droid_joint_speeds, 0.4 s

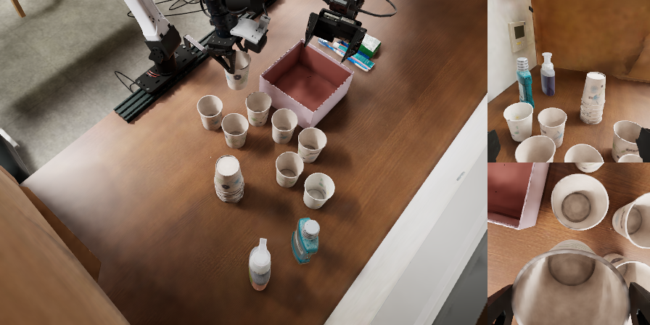R joints 16 68 62 -68 2 0, 236 -192 196, 26 3 -97, 26 -97 3, 71. L joints -23 111 63 46 54 0, 405 -71 248, 23 -97 -2, -97 -23 4, 92. Camera 665 -661 871, -30 35 -89, 76 65 0

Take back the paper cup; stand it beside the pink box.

[0.00, -0.07, -0.51, 0.43, 0.00, 0.01, 0.31, 0.00, 0.00, 0.00, 0.00, 0.00, 0.01, 0.03]
